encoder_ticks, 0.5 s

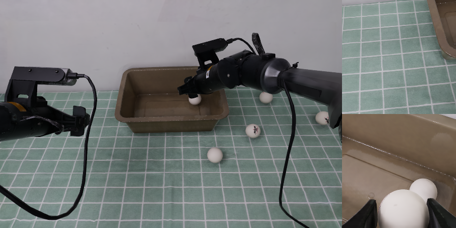R joints 27 126 -98 -2 23 4, 529 -34 120, 61 30 -73, 42 -91 -2, 39. L joints -4 75 -43 -12 18 11, 355 258 191, 70 -8 -71, -11 -99 1, 99. Camera 10 22 557, 69 2 -72, 0 -100 -3
2361,3480,937,2024,2305,2093,39,2004,2902,1555,1908,2250,2176,99

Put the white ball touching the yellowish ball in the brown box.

2405,3739,626,2038,2295,2057,34,2004,2902,1555,1908,2250,2176,100
